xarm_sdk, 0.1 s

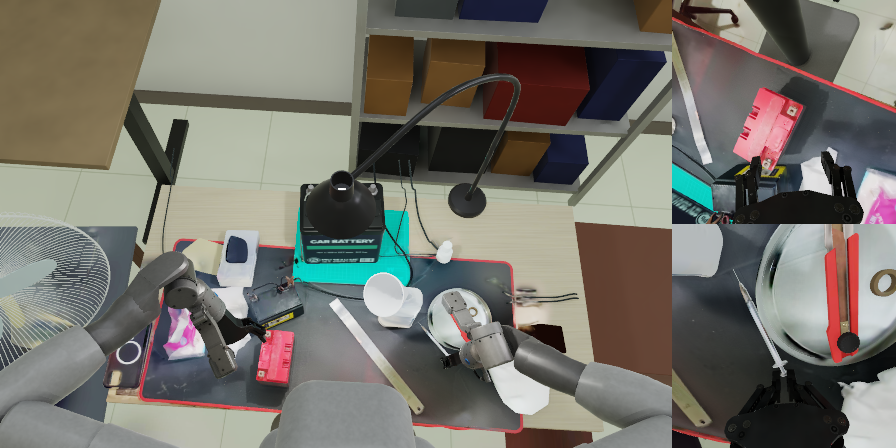R 294 -241 15, 8 8 -99, 37 -93 -5, 8. L 268 227 133, -22 -38 -90, -46 85 -24, 70. Camera 29 24 1251, 44 3 -90, 7 -100 1
right.set_servo_cartesian([293.7, -240.7, 15.1, -177.2, -5.7, 21.4])
right.set_gripper_position(94)
left.set_servo_cartesian([268.2, 226.8, 132.8, -165.0, -21.4, -157.2])
left.set_gripper_position(818)

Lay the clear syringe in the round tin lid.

right.set_servo_cartesian([269.7, -260.1, 15.0, -177.1, -5.5, 21.2])
right.set_gripper_position(46)
left.set_servo_cartesian([268.2, 226.8, 132.8, -164.9, -21.4, -157.2])
left.set_gripper_position(832)
